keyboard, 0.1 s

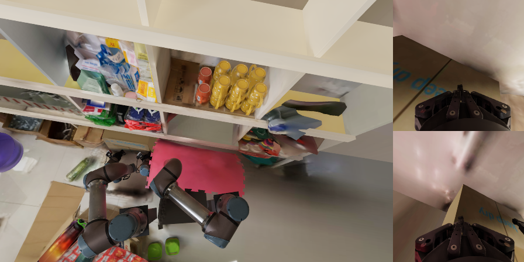R -303 1700 410, -6 75 66, -94 18 -29, 0. L -586 1807 450, 8 72 69, -94 28 -18, 0. Camera 1923, 7 93 35, 100 -7 0

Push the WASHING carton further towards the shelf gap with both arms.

R> s1
